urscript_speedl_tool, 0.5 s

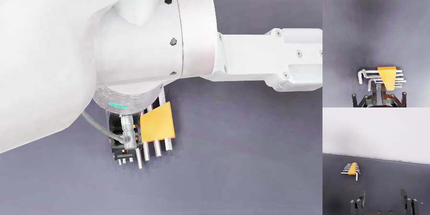R 221 560 157, -14 58 80, 99 1 17, 70. L -80 699 105, -15 99 -2, 14 0 -99, 8. Camera 718, -6 99 15, 100 6 0

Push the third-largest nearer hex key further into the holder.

speedl(in_tool([0.000, 0.000, 0.000, 0.00, 0.00, 0.00]), a=5) # right
rq_move(0) # right
speedl(in_tool([0.000, 0.001, 0.000, 0.00, 0.00, 0.00]), a=5) # left
rq_move(226) # left
